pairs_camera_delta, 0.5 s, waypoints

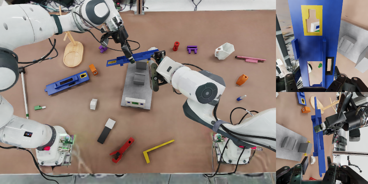R 75 -146 772, -38 -43 82, -13 -85 -51, 45. L -28 -172 861, 42 74 52, -9 -54 84, 75. Camera 1039, 0 -34 -94

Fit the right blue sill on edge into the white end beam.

R: position x=-20 y=-15 z=+14 rotation rx=+0.7 ry=-0.5 rz=-0.3 grip=+1 | L: position x=+21 y=-19 z=-4 rotation rx=-2.4 ry=-3.7 rz=+0.5 grip=-40
